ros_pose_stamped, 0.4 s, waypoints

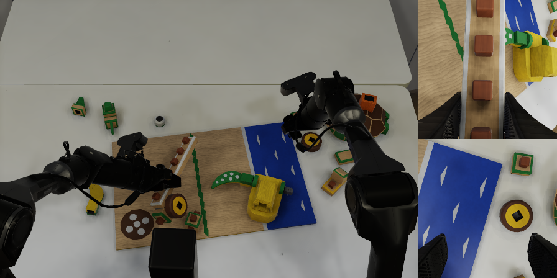R 480 -211 132, 33 11 -94, 46 -88 6, 65. L 319 84 120, 28 -67 -68, -21 -74 64, 31. Camera -239 -34 1082, 58 3 -82, 6 -100 0
right_pose: {position: {x: 0.4800, y: -0.2112, z: 0.1320}, orientation: {x: -0.955, y: -0.241, z: -0.174, w: 0.012}}
right_gripper: {position: 0.0651}
left_pose: {position: {x: 0.3194, y: 0.0841, z: 0.1201}, orientation: {x: 0.917, y: -0.047, z: 0.173, w: 0.357}}
left_gripper: {position: 0.0312}

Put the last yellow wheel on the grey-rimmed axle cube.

right_pose: {position: {x: 0.5084, y: -0.2583, z: 0.0765}, orientation: {x: -0.951, y: -0.280, z: -0.125, w: 0.041}}
right_gripper: {position: 0.0646}
left_pose: {position: {x: 0.3193, y: 0.0840, z: 0.1200}, orientation: {x: 0.917, y: -0.046, z: 0.172, w: 0.358}}
left_gripper: {position: 0.0000}
